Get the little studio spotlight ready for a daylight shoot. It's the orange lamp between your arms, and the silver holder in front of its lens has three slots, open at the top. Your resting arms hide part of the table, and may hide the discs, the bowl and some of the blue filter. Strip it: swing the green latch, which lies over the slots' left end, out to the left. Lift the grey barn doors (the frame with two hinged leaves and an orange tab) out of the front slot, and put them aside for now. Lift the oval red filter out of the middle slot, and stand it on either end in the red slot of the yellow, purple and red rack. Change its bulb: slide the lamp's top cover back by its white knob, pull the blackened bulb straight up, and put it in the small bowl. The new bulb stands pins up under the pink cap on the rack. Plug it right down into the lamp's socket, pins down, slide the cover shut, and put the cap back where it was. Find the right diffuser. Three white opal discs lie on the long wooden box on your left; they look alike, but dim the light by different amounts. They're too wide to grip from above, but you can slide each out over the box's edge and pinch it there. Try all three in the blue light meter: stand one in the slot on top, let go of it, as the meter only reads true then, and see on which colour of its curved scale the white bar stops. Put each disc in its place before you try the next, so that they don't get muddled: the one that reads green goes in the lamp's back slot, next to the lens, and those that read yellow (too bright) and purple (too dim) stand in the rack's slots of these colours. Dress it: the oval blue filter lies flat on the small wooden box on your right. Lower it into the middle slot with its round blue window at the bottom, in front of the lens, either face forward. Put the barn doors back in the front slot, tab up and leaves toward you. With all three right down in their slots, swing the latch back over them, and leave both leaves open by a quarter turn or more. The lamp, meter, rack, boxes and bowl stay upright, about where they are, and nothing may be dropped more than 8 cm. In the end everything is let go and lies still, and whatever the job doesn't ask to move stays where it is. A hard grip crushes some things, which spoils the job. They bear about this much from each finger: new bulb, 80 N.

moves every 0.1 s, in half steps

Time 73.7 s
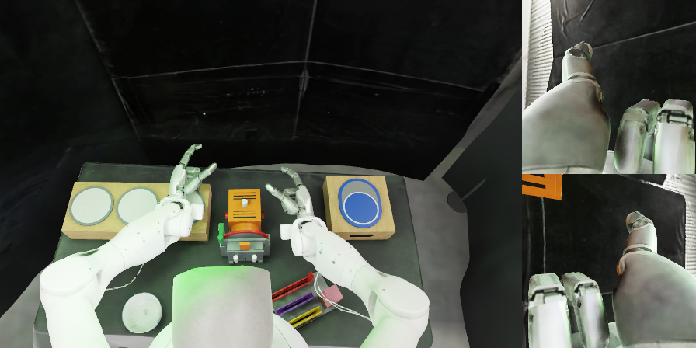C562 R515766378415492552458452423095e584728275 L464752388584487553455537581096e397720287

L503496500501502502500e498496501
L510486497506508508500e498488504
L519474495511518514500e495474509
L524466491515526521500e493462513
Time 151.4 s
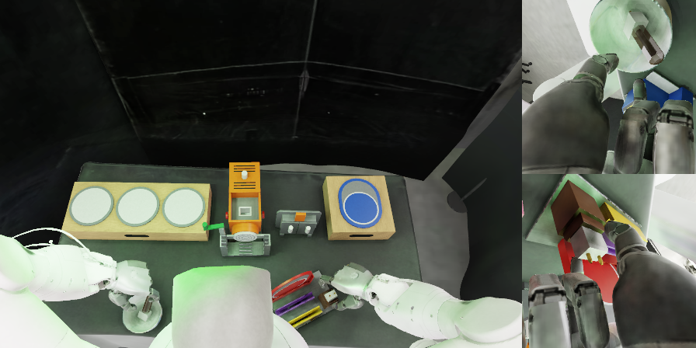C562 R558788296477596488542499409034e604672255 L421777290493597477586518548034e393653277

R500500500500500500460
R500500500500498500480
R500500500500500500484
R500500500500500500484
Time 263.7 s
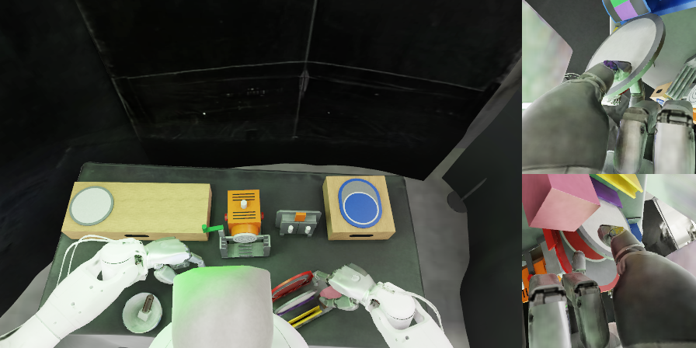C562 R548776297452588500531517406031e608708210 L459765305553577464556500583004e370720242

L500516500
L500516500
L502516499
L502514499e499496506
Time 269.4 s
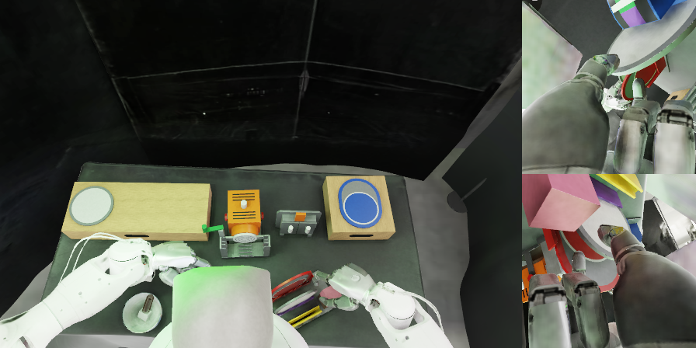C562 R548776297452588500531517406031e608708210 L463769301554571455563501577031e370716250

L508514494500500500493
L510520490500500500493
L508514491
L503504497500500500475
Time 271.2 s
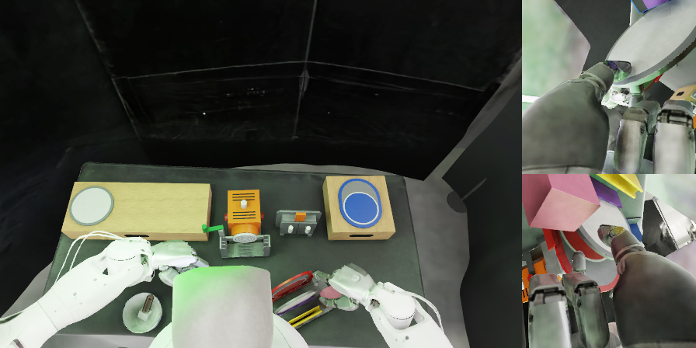C562 R548776297452588500531517406031e608708210 L464761300554571454564501577004e368713249

L498474501
L500470503
L501472502
L500472500
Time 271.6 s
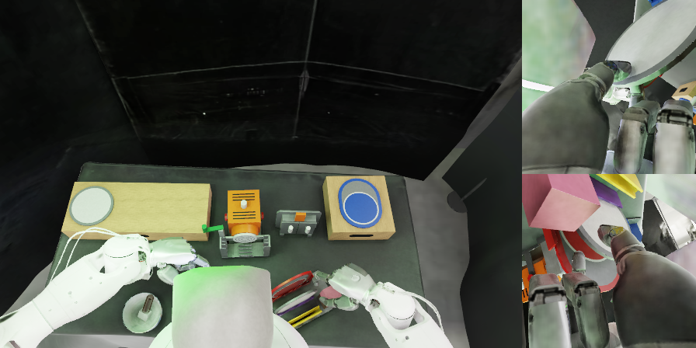C562 R548776297452588500531517406031e608708210 L464755300554571454564501577004e367710249

L498472501
L498472501
L500484500
L501496502
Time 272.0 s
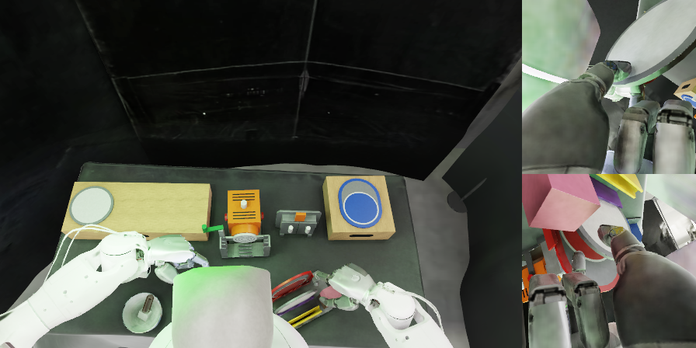C562 R548776297452588500531517406031e608708210 L464750300554571454564501577004e367708248

hold
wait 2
L503498503502498499499e500498500
L511494507502496496499e501502504
L523488512501496494499e504506512
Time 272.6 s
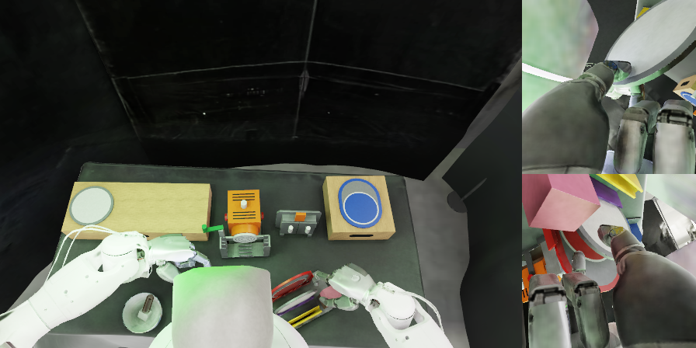C562 R548776297452588500531517406031e608708210 L465750301555570456562500578004e367708249

L534482519501494492499e508510522
L543476524501492489499e511510530
L551472525498492488499e515510537
L558470527498492488499e517506546
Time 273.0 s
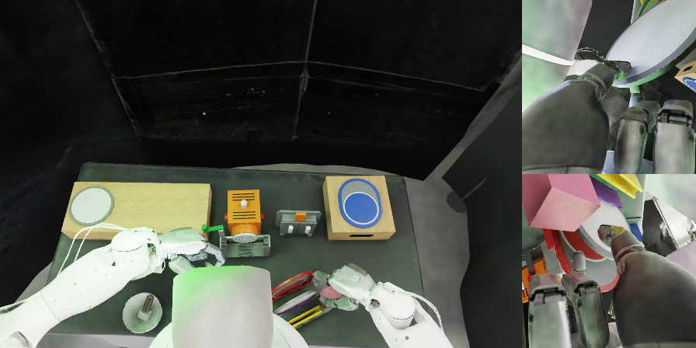C562 R548776297452588500531517406031e608708210 L476745306564565458557496582004e369710256

L564468528500492490499e519502552
L565468527497492493499e523496556
L567472523495492497499e526488561
L566478521496492501499e529476564
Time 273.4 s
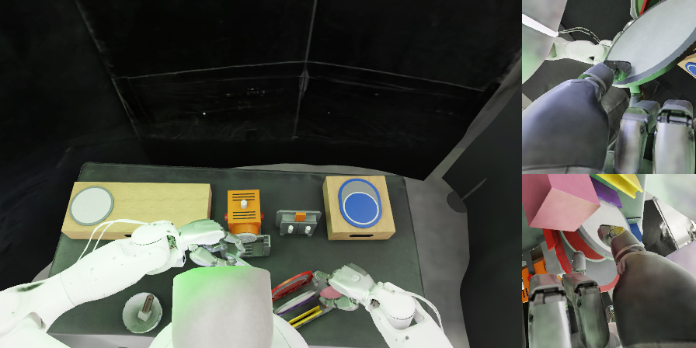C562 R548776297452588500531517406031e608708210 L489740311569561461552497586004e374708268

L560484520495490504499e532466564
L553492521495490509499e532456562
L543500522496488514499e534446558
L533508525497486518499e534438552
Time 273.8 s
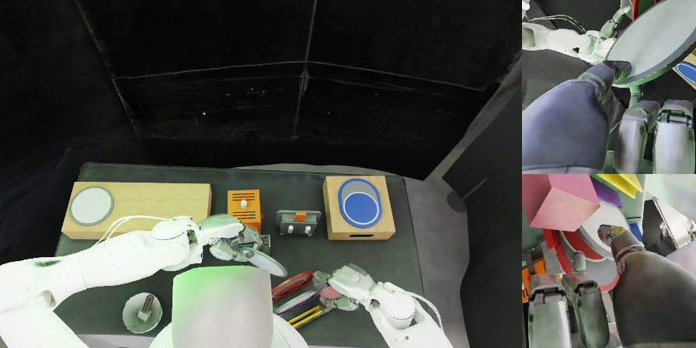C562 R548776297452588500531517406031e608708210 L500740315567565464543505590004e381698280

L520514528499484524499e535432543
L505518532500482526499e535426536
L490520539501480527499e533424528
L477520545504478527499e531426519
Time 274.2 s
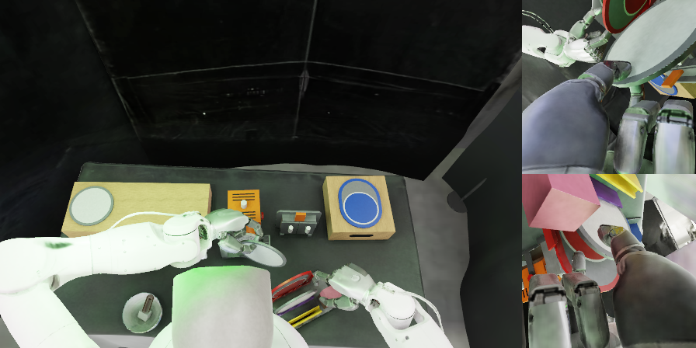C562 R548776297452588500531517406031e608708210 L499744322557577473528513595004e388684287

L470516545506478526499e529430510
L464510545506478523499e525438505
L462506542506480521499e520446499
L465502536505484516499e519456498
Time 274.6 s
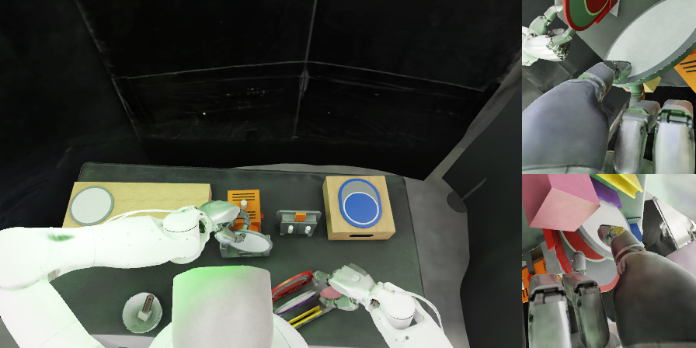C562 R548776297452588500531517406031e608708210 L491747331547587484511512599004e393672288

L473500527504488512499e513466497
L484498515503492507499e509482498
L495498507e503494500
hold
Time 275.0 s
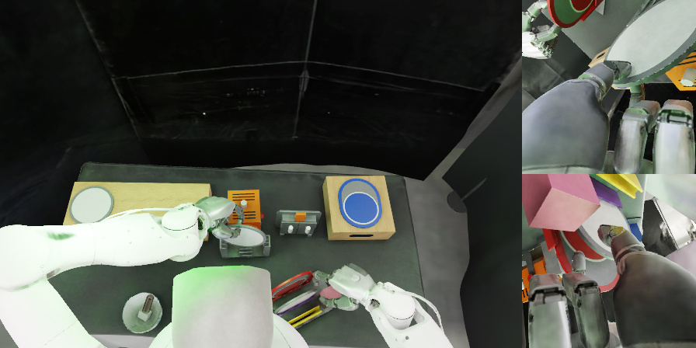C562 R548776297452588500531517406031e608708210 L489746333544589488506511599004e395667288

hold
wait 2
L506500498e508494504
L519504492498500501499e532476510
L534506485498500507499e562454516
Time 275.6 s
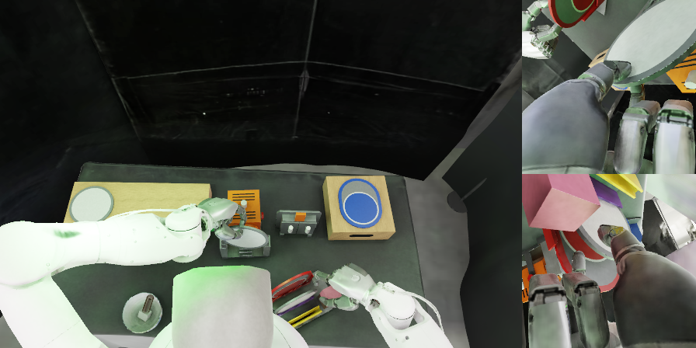C562 R548776297452588500531517406031e608708210 L491747332543589487505512599004e400664289

L536510484502498512499e588436516
L525514493507492518499e603428506
L508514504509490521499e610430496
L494510512514488520499e603438484
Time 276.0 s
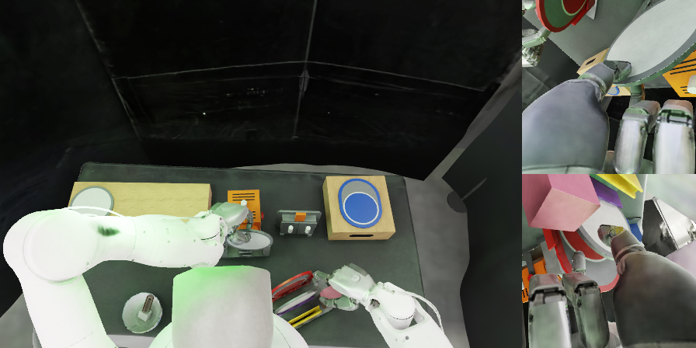C562 R548776297452588500531517406031e608708210 L495750332532594494497508600004e419651290

L488504517514488517499e585452480
L489502514509492511499e553472486
L495498507504498505499e521490494
hold
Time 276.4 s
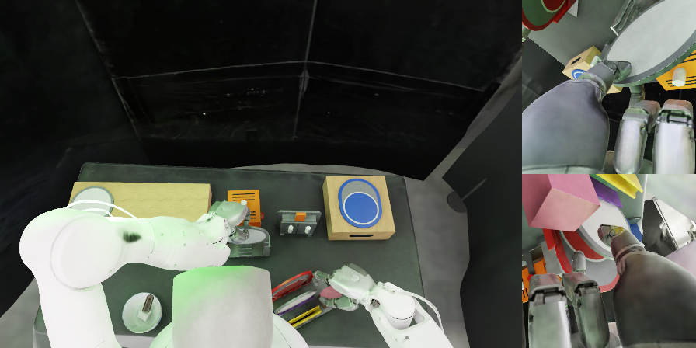C562 R548776297452588500531517406031e608708210 L493750334526597500491502600004e430645287

hold
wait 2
L499510508503498500499
L500520516503494500499
L500524516503494500499
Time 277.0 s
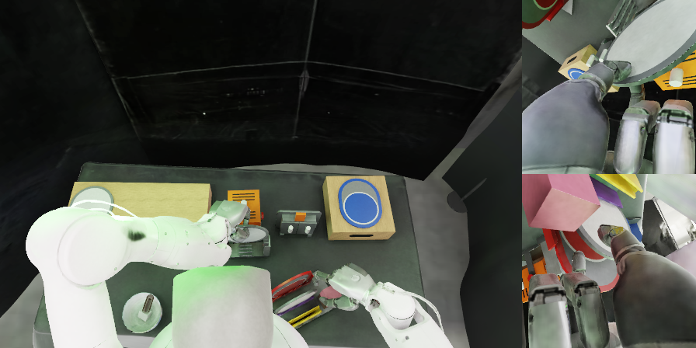C562 R548776297452588500531517406031e608708210 L493752336526597502490501599004e431646288

L499524508e526508507
L498524501e528506506
L502514499
L502514499
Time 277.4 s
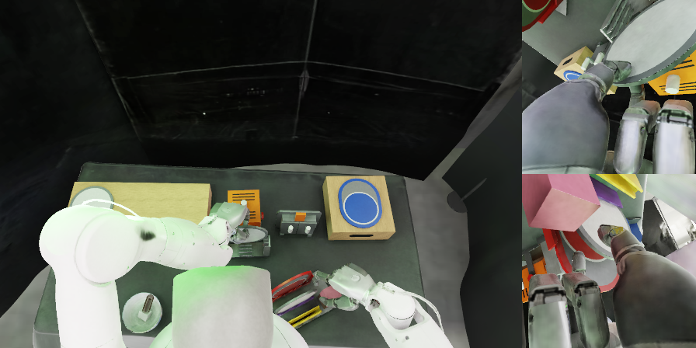C562 R548776297452588500531517406031e608708210 L493756337526597503488500599004e435648290

L500518500
L500518500
L502514499
L502514499
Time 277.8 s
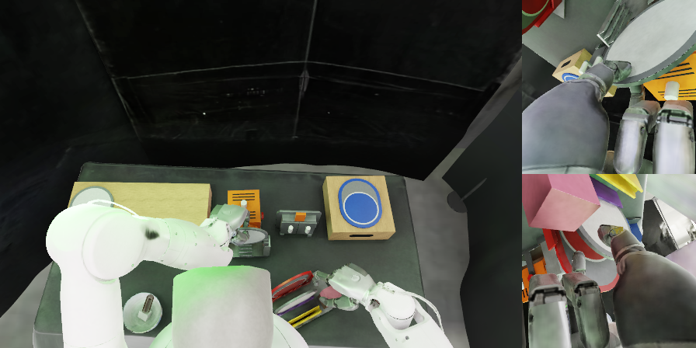C562 R548776297452588500531517406031e608708210 L493760337526597503488500599004e436650292

L500514500
L500512500
L500512500
L503510500
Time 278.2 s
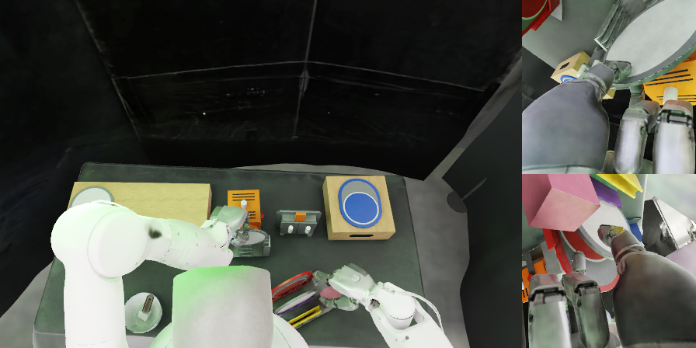C562 R548776297452588500531517406031e608708210 L493762337526597503488500599004e437652293

L503510500
L500508500
L500508500
L502508499
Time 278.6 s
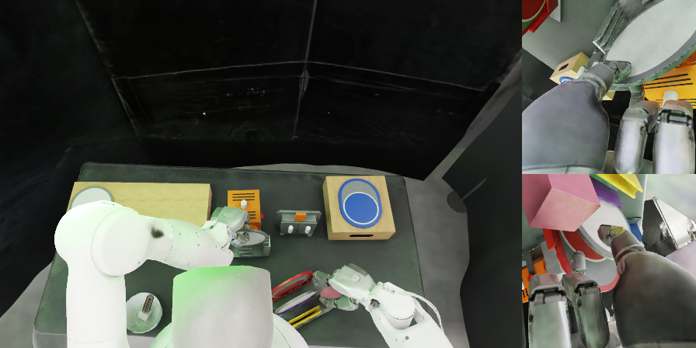C562 R548776297452588500531517406031e608708210 L493764337526597503488500599004e437653293

L502506499
L500504500
L500506500
L500508500
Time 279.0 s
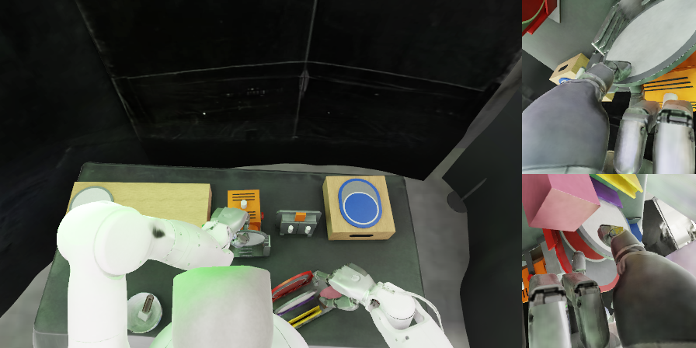C562 R548776297452588500531517406031e608708210 L493765337526597503488500599004e438654294

L502508499
L502508499
L500508500
L500508500
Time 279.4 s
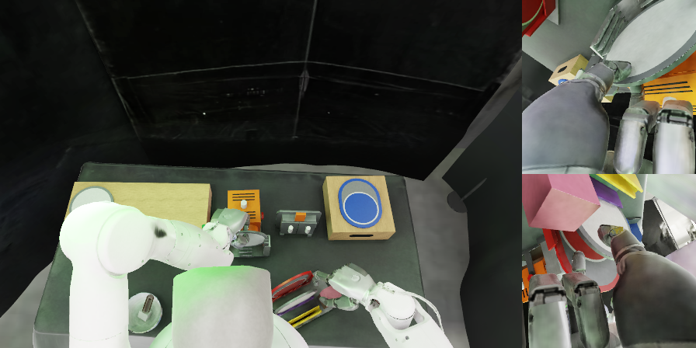C562 R548776297452588500531517406031e608708210 L493766337526597503488500599004e438655295

L502506499
hold
hold
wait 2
L500500500500500500514
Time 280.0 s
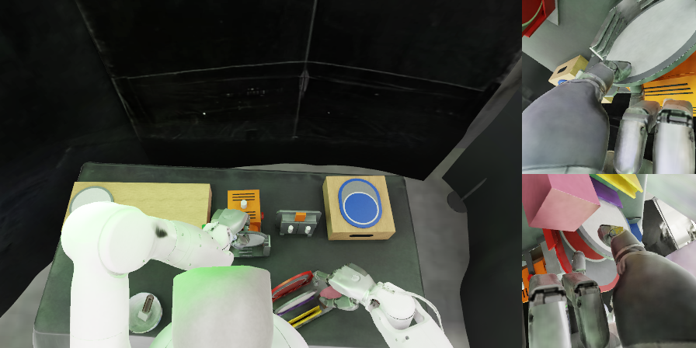C562 R548776297452588500531517406031e608708210 L493767337526597503488500599004e439656295

L500500500500500500514
L500500500500500500509
hold
hold
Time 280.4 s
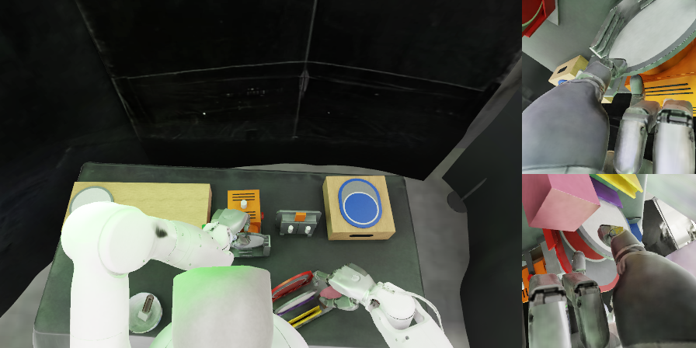C562 R548776297452588500531517406031e608708210 L493767337526597503488500599013e439655295

hold
hold
L500488500500500500519
L502476499500500500519
L501470502500498500510
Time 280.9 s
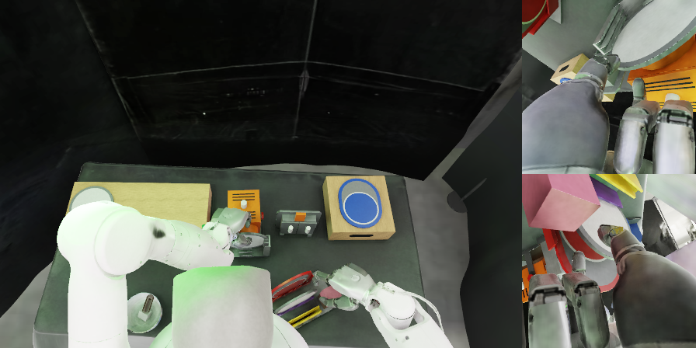C562 R548776297452588500531517406031e608708210 L493764336526597503488500599030e438654294

L501470502
L501474502
L500488503
hold
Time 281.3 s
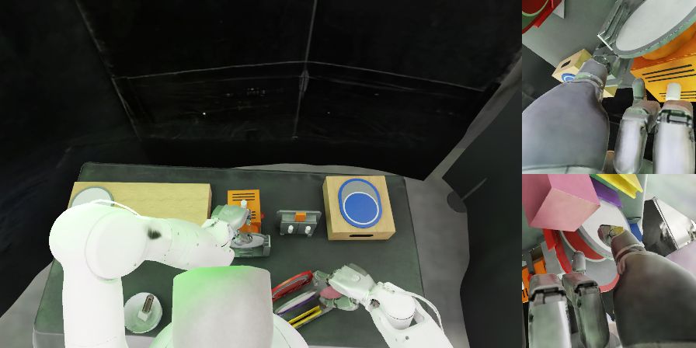C562 R548776297452588500531517406031e608708210 L494760337526597503488500599030e436651292

hold
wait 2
L463496540498486501500e478502502
L372492622497454505500e438512506
L294490662493430508500e410520506
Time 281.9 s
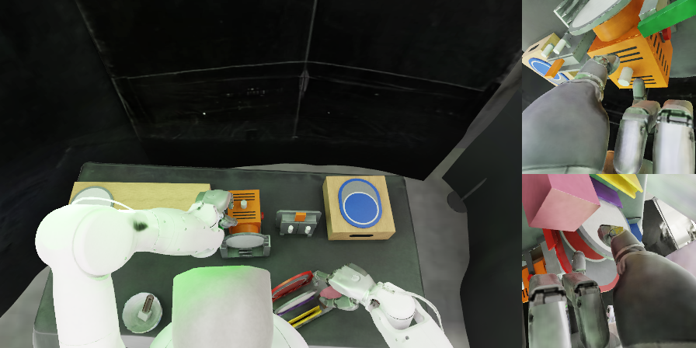C562 R548776297452588500531517406031e608708210 L476759353522597507466501594030e430652293

L316494616493442503500e426518501
L416500545496474501500e467508501
L485500507
hold
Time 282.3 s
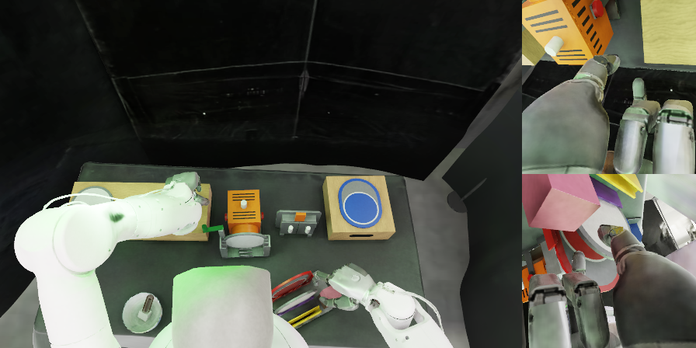C562 R548776297452588500531517406031e608708210 L459759363519598508449503586030e422654293

hold
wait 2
L493502508502498499500e497504503
L469510525499488496500e488516507
L434522546495476491500e476530512
